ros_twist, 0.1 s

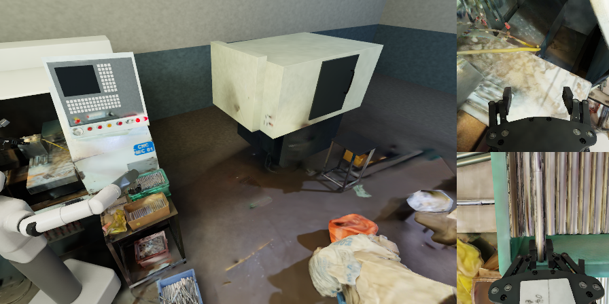R 552 -342 134, 28 28 -92, 71 -71 -1, 13. L 462 329 538, 78 -21 -58, -26 -96 0, 68. Camera -393 -1307 1383, 77 21 -60, 26 -97 0

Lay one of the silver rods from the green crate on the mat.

right_twist: {linear: {x: -0.005, y: 0.017, z: 0.138}, angular: {x: 0.00, y: 0.00, z: 0.00}}
right_gripper: {position: 0.000}
left_twist: {linear: {x: 0.000, y: 0.000, z: 0.000}, angular: {x: 0.00, y: 0.00, z: 0.00}}
left_gripper: {position: 0.069}
